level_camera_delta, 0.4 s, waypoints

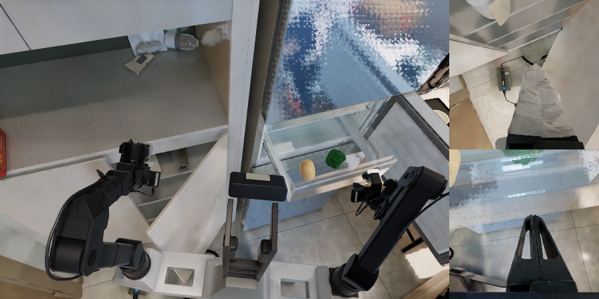R 509 948 476, -9 59 80, 99 0 11, 0. L -238 793 430, 4 85 53, 99 4 -14, 0. Camera 1098, 1 83 56, 100 -1 0

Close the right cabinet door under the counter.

R500500500500500500500 L640498478491545499500
